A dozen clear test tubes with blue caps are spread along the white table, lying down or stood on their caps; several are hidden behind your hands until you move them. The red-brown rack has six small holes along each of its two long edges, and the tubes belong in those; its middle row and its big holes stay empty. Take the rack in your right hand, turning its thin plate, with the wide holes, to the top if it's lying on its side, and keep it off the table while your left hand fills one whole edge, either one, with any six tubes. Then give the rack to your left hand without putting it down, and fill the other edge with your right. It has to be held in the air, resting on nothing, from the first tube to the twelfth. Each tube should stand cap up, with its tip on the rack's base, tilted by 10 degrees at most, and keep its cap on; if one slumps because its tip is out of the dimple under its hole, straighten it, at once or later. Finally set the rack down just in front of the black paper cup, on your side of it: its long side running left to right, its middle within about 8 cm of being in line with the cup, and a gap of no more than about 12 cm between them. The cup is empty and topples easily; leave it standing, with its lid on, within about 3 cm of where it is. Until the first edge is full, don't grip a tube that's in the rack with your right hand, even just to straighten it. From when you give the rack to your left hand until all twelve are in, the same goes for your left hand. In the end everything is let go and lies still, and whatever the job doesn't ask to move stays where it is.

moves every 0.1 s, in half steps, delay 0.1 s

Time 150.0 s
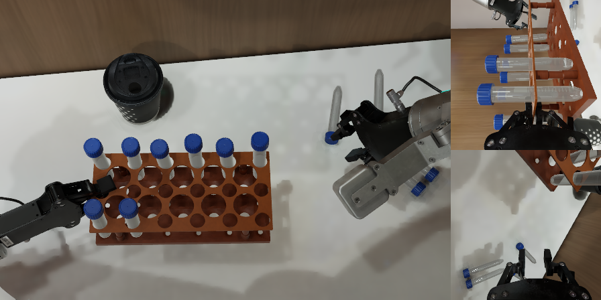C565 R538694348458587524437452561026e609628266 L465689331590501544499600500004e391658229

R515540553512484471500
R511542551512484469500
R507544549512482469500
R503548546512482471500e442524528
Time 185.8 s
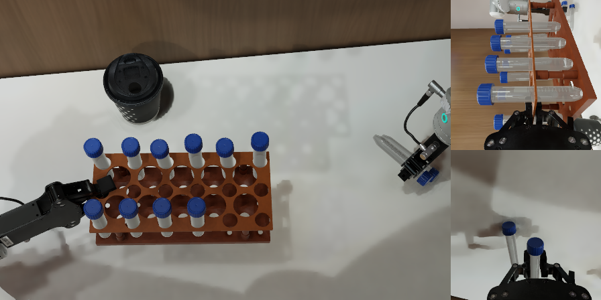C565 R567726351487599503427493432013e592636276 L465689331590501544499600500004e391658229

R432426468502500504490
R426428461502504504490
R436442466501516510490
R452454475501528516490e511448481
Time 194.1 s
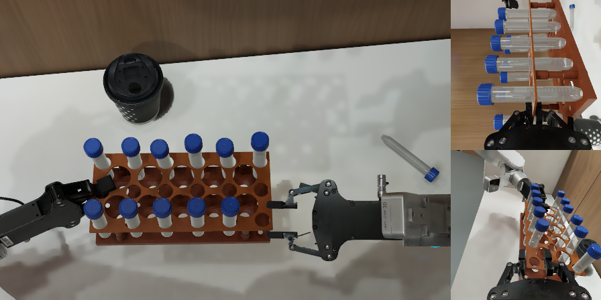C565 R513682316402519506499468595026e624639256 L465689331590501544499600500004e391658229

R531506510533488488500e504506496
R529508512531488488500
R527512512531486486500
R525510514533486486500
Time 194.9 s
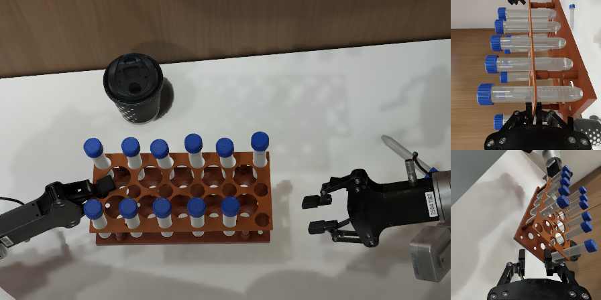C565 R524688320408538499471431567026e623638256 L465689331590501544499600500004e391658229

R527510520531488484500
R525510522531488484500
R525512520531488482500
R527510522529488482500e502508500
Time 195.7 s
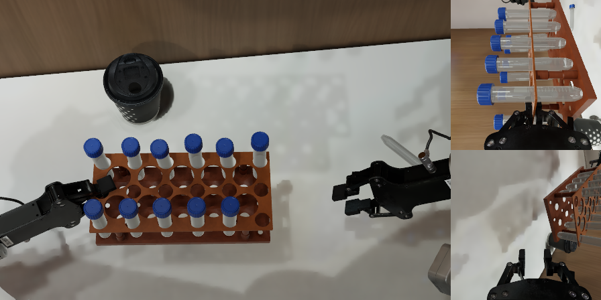C565 R537696328423564505438424522026e622638257 L465689331590501544499600500004e391658229

R529514524527486480500
R530514526525486478500
R530516526523488477500
R530518526524486475500
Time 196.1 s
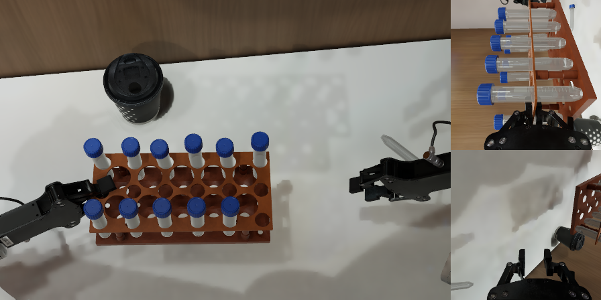C565 R544699334435575511425434501026e622638257 L465689331590501544499600500004e391658229

R531520524524486475500
R530520526522484475500
R532522526518484475500
R534522528518484473500
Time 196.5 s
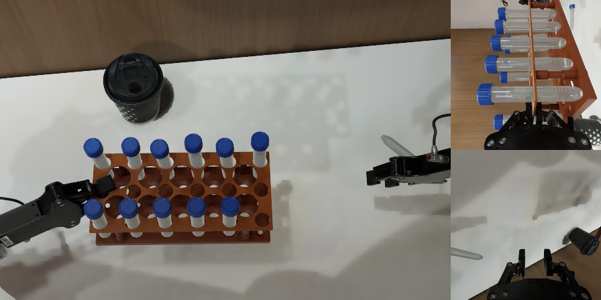C565 R550704339447583516415449485026e621638259 L465689331590501544499600500004e391658229

R534524528516482473500
R534526530514480473500
R536528530512480473500
R536530530508480474500e468482524
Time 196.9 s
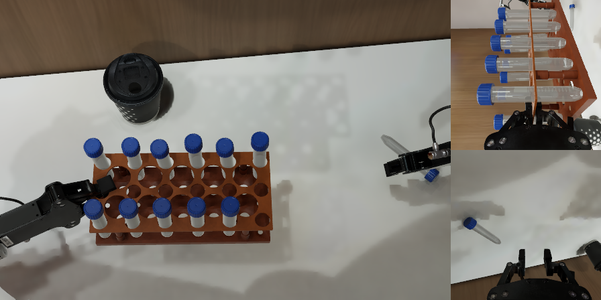C565 R559709345463591520410471467026e617639262 L465689331590501544499600500004e391658229

R536532530506478474500e460474528
R544530535506476470500
R538530534502474474500
R521518521501486486500
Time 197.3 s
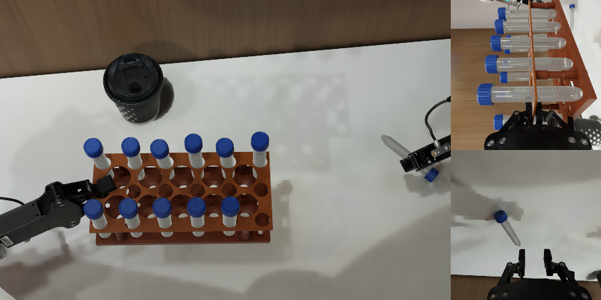C565 R567716351477596518414489451026e609636267 L465689331590501544499600500004e391658229

R519516517499486488500
R519522517497482488500e446480525
R521522519497484486500e444486525
R519510513499490490500
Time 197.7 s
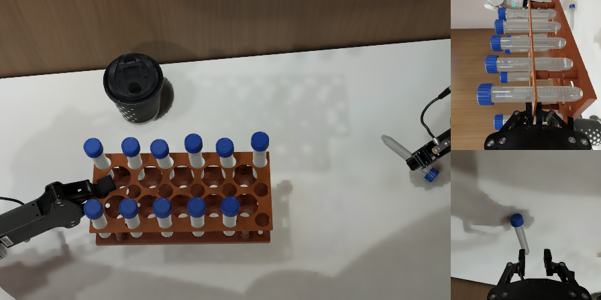C565 R571722355486598514420497439026e599635273 L465689331590501544499600500004e391658229

R509512509498490494500
R506518504496490494500
R506518504496490494500
R506516504498492496500
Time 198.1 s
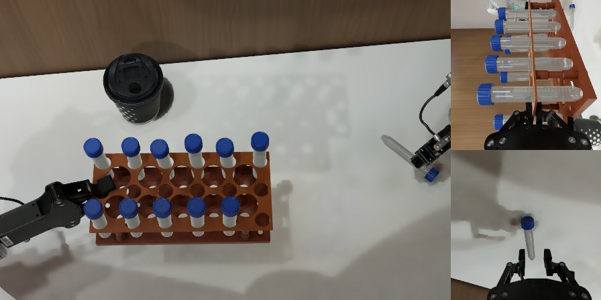C565 R572724356489599511424499435026e594635275 L465689331590501544499600500004e391658229

R506516502498492496500
R504516502496492496500
R504516502496492496500
R504510502498494496500e496522504
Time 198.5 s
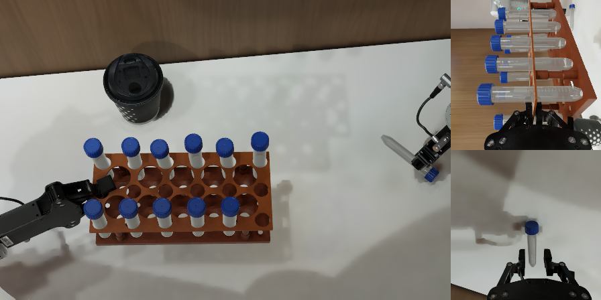C565 R573727357491599509429500430026e589638277 L465689331590501544499600500004e391658229

R502504500e506516500
R494500500
hold
hold
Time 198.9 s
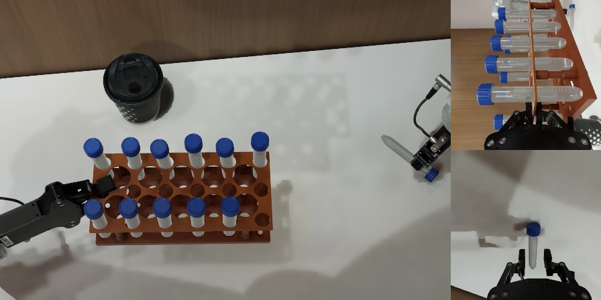C565 R573728357492599508430500429026e589641277 L465689331590501544499600500004e391658229

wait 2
R502514500
R500528500500502500500
R496536500
R494536502
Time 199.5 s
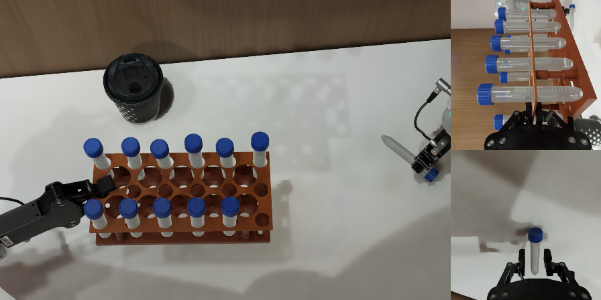C565 R574731357493599508429500430026e588642277 L465689331590501544499600500004e391658229

R496530502
R494524500
R494510502500500502474
R496502502500500502474
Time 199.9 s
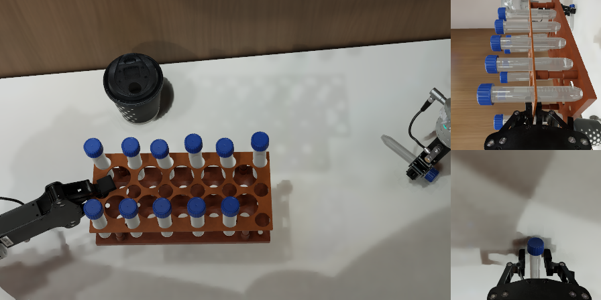C565 R574737357492599508429500430021e587646278 L465689331590501544499600500004e391658229

R496498502500500500486
R496500502500500500488
R496500500500498500488
R498500500500498500488
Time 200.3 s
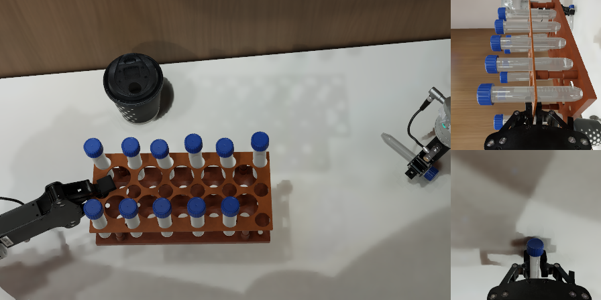C565 R573737357492599508429500430013e586646278 L465689331590501544499600500004e391658229

R500486500
R502470502
R502448504
R500434502
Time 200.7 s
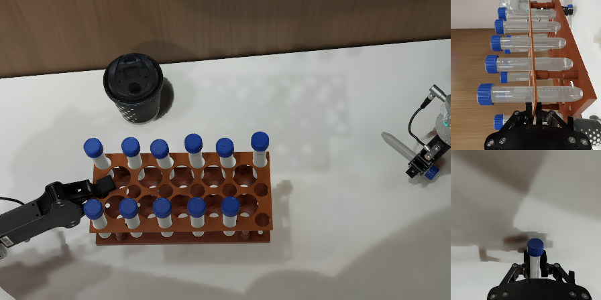C565 R573733357492599507429499430013e587644278 L465689331590501544499600500004e391658229

R502454504
R502482504
hold
hold
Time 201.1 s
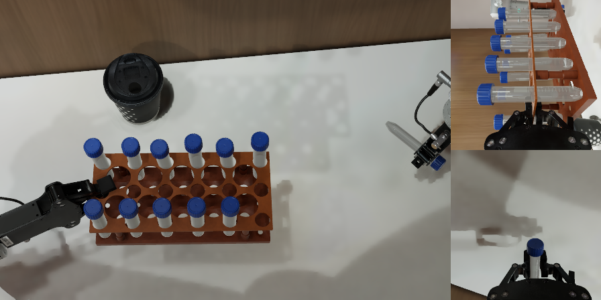C565 R573726357492599508429500430013e589639277 L465689331590501544499600500004e391658229

hold
R481470487
R462440474
R438418464
R429418455
R431426455502506506490
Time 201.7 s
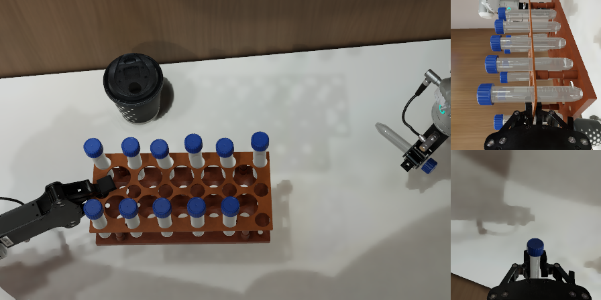C565 R565716351493599507428500430013e593631274 L465689331590501544499600500004e391658229

R436434462501512508490
R452450471501522512490e497434480
R469458480501530514490
R475466480497534518490
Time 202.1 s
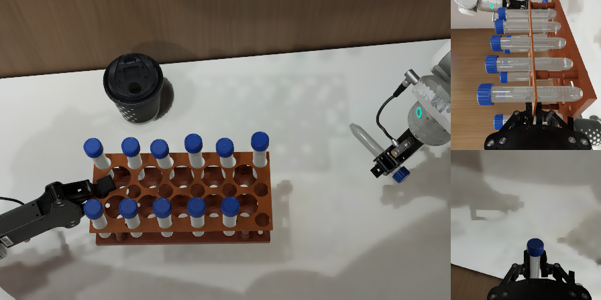C565 R553704344486599509420495440013e596621270 L465689331590501544499600500004e391658229

R475468478493532520490
R473468480493530522490
R473468484490528523490
R477470485488526523490
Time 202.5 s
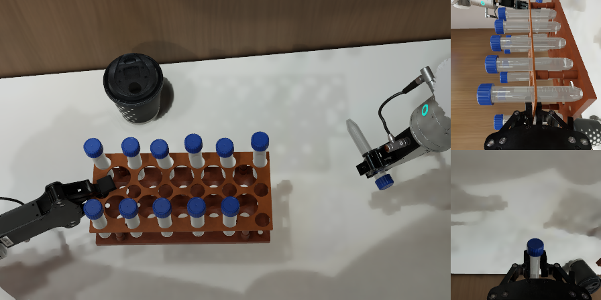C565 R546697339471595508410476463013e599615266 L465689331590501544499600500004e391658229

R477470485488526523490
R477470485486526523490
R477472485485524523490e525510492
R479474485483522523490e530520494
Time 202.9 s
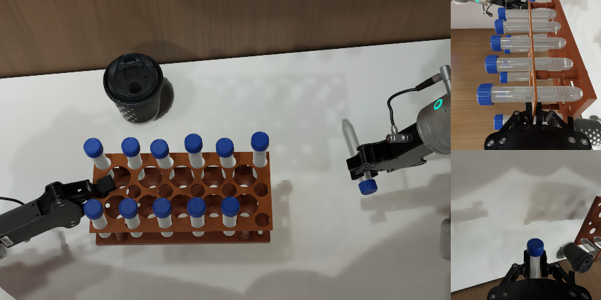C565 R541692336458591505410460481013e601612264 L465689331590501544499600500004e391658229

R473476482478522527490
R475478484478522525490
R479476489481522523490e520514495
R479474487479520523490e524522496
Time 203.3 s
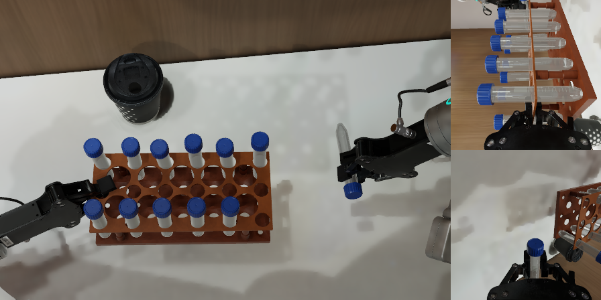C565 R535687332443582500418443503013e604614263 L465689331590501544499600500004e391658229

R477478485476520525490
R477480486475520522490
R481482485475518522490
R481480489475518522490e526532496
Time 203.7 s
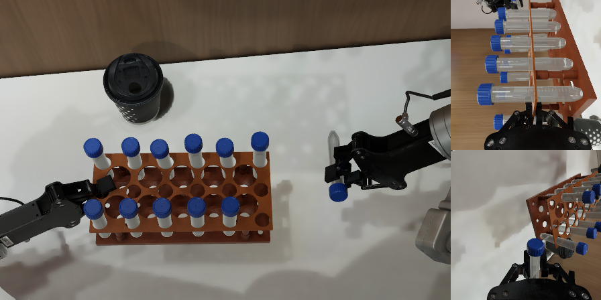C565 R530682329429570496431432526013e608617262 L465689331590501544499600500004e391658229

R481480487475518520490e534542494
R477480485473518522490
R479480485473518522490
R481482487471518520490
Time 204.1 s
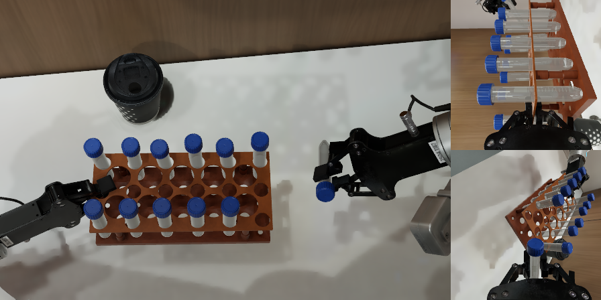C565 R526677326418557494447429547013e613622261 L465689331590501544499600500004e391658229

R483486487471516518490e524534494
R481486487471516518490e525536492
R481482487469518520490
R481484487469518518490
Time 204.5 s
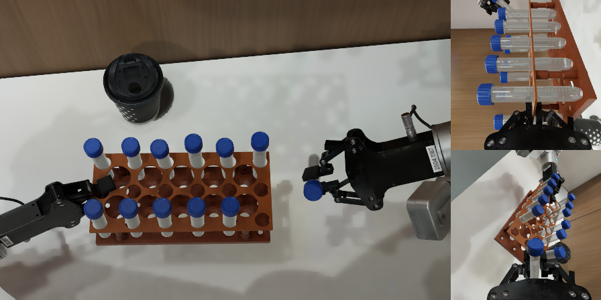C565 R521673324410542495467437570013e617627259 L465689331590501544499600500004e391658229

R481484489471516518490
R481484489471516516490
R483484489469518516490
R483484489469518516490
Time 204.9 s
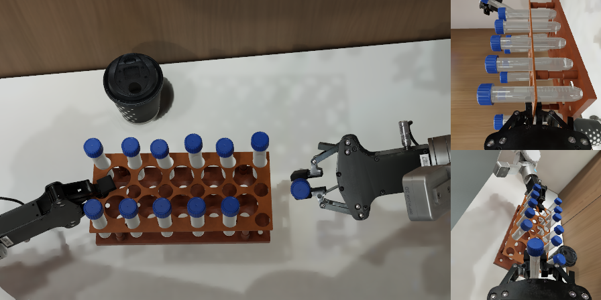C565 R517670322405530499484452586013e620628257 L465689331590501544499600500004e391658229

R483486489469516516490
R481488489467516514490
R481488489467518514490e519518485
R483488491471516512490e517518487
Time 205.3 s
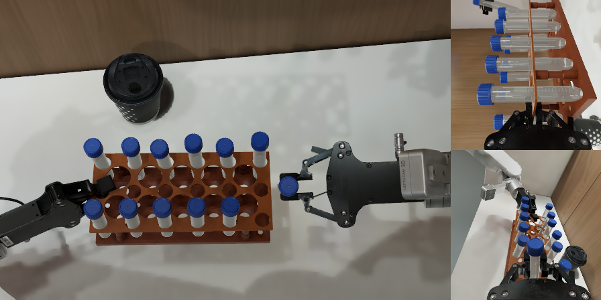C565 R514667321402522505498470595013e622630255 L465689331590501544499600500004e391658229

R485492491475512510490
R486494493479510509490
R486496495480510507490
R486500497478512507490
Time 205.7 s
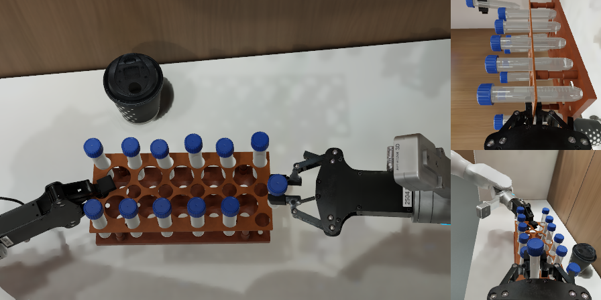C565 R510665319402516512510489599013e625632253 L465689331590501544499600500004e391658229

R486500497477512509490
R492500495488506505490
R498500496
hold
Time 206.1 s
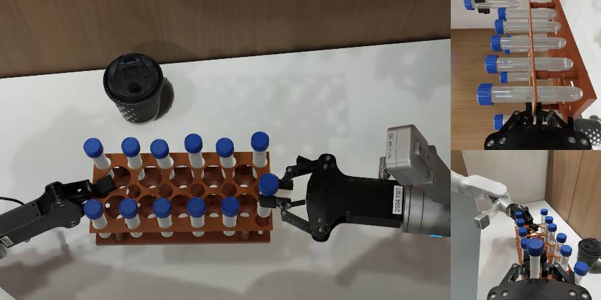C565 R509665319402514515515499599013e625633253 L465689331590501544499600500004e391658229

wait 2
R500508500
R498518500
R498532500
R500542500
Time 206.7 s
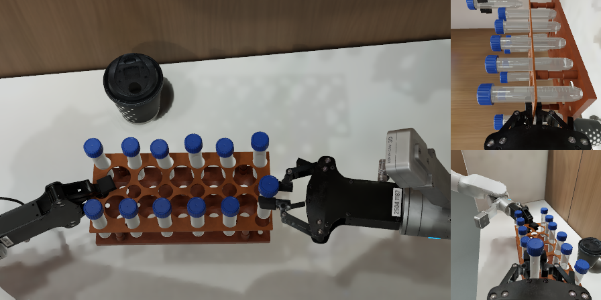C565 R509667319402513515515499599013e625633253 L465689331590501544499600500004e391658229

R500546500
R498540500
R498528500
R500522500
